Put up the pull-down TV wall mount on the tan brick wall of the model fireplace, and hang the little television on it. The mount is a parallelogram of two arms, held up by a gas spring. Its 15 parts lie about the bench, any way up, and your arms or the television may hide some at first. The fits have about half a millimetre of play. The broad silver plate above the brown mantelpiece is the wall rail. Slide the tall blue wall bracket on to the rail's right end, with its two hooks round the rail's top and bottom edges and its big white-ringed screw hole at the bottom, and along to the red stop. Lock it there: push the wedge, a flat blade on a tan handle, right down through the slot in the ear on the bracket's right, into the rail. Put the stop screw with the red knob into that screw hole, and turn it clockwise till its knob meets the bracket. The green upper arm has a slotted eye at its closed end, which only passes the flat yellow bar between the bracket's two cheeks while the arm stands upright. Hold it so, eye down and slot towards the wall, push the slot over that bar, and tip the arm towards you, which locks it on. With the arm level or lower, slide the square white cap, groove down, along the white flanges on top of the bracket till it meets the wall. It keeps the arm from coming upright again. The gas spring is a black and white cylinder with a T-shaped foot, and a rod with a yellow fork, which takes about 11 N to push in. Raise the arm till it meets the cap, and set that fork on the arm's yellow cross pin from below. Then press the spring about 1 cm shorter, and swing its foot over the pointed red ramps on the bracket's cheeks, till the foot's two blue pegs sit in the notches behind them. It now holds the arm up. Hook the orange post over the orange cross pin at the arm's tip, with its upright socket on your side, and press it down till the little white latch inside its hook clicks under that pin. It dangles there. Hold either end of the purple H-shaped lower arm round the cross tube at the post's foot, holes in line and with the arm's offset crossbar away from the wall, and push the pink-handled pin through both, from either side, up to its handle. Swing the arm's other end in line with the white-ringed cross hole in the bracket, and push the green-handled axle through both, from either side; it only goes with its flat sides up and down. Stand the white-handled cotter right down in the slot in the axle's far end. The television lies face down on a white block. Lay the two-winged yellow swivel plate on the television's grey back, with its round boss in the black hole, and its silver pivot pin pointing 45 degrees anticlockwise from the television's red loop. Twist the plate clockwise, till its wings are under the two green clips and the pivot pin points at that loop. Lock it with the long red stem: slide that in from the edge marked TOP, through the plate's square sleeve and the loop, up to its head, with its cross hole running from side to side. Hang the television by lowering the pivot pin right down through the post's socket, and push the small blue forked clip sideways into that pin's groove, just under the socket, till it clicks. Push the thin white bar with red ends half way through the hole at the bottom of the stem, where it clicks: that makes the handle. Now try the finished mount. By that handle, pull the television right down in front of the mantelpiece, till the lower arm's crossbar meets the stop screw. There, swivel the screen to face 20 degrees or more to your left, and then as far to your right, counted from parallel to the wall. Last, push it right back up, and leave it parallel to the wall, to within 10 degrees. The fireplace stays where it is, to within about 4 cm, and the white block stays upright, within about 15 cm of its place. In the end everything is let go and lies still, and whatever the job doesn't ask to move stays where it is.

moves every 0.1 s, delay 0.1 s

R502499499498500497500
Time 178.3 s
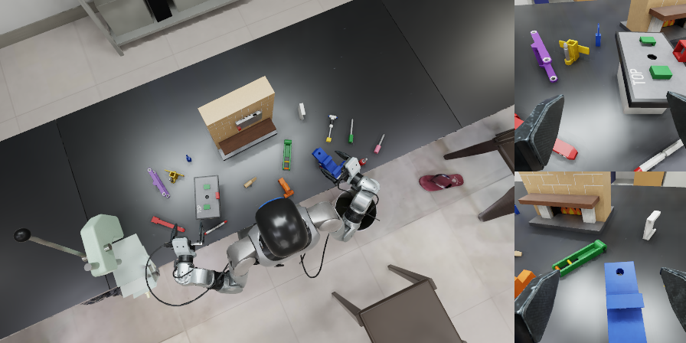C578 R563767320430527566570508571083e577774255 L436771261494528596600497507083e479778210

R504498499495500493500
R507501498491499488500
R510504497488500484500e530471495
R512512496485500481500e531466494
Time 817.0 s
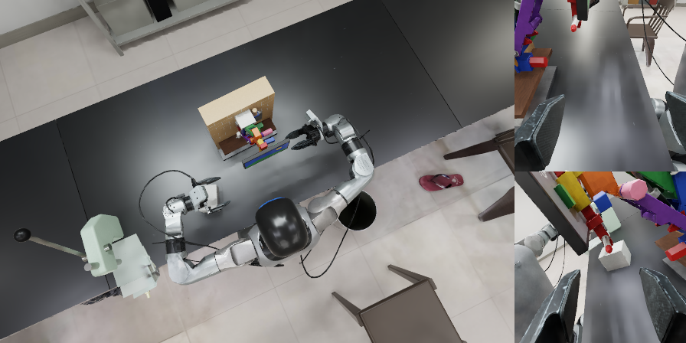C578 R526744327407501464470552580048e583734302 L471748289588523541543499410081e441739224

R504497497
R504496498
R502496498
R502495498500500502533
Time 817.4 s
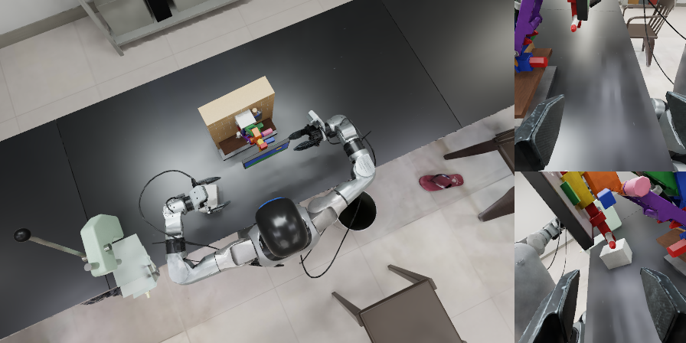C578 R527743327407502464470552580049e584733301 L471748289588523541543499410082e441739224

R503495498500500502533
R504495498500500502520
R504496498
R504496498
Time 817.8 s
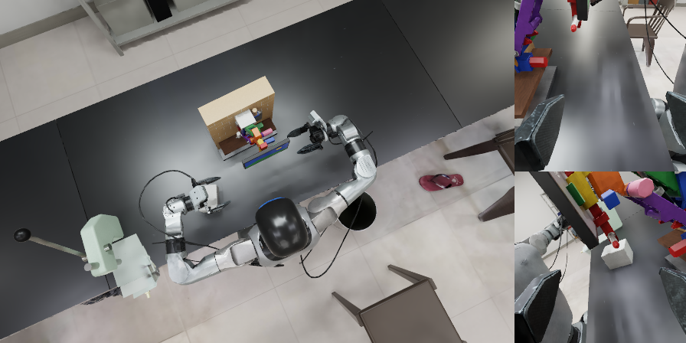C578 R529743326407501464470552580081e584732300 L471748289588523541543499410082e441739224

R504496498
R502496498
R500496499 Le500495500
R500497499 Le500495500
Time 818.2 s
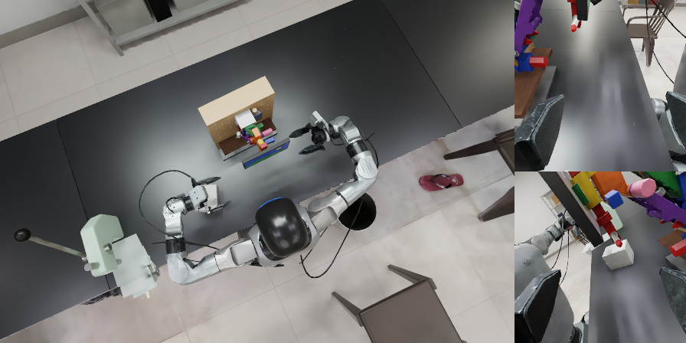C578 R530742326406500465470552580081e585732300 L471748289588523541543499410082e441739224

hold
hold
hold
hold
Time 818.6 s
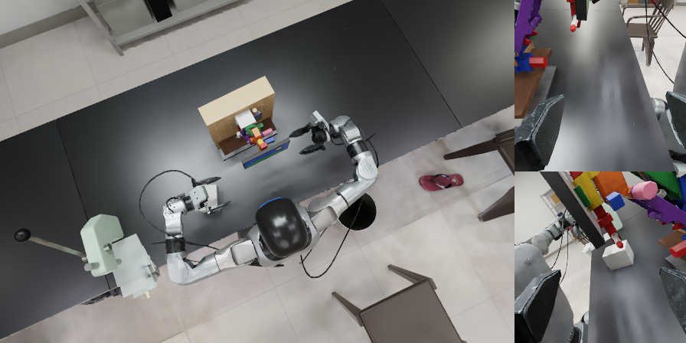C578 R530741326407500465470552580081e585732299 L471748289588523541543499410082e441738224

hold
hold
hold
hold
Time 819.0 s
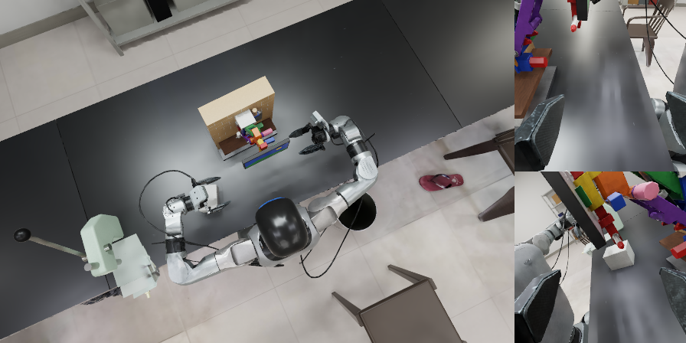C578 R530741325407500464469552580081e585732299 L471748289588523541543499410082e441738224

hold
hold
hold
hold
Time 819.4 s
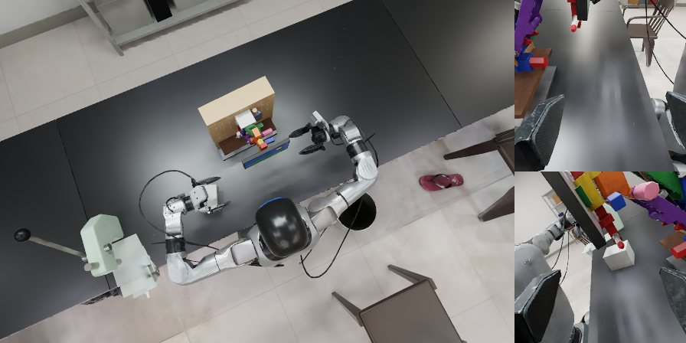C578 R530741325407500464469552580081e585732299 L471748289588523541543499410082e441738224

hold
hold
hold
hold
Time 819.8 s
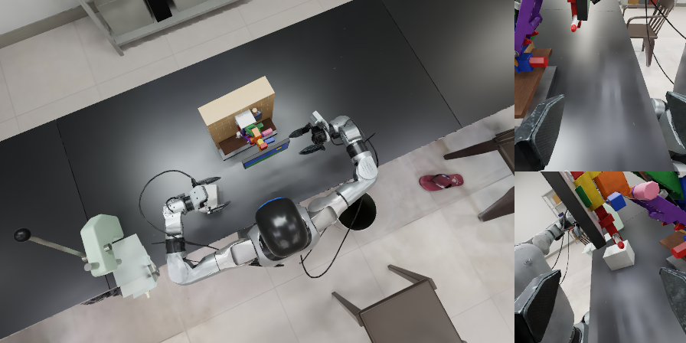C578 R530741325407500464469552580081e585732299 L471748289588523541543499410082e441738224

hold
hold
hold
hold
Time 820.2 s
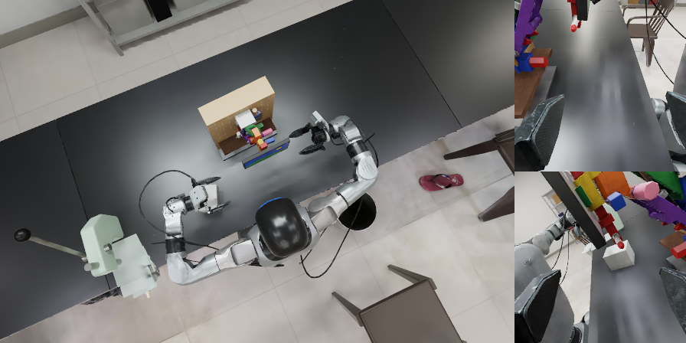C578 R530741325407500464469552580081e585732299 L471748289588523541543499410082e441738224

done
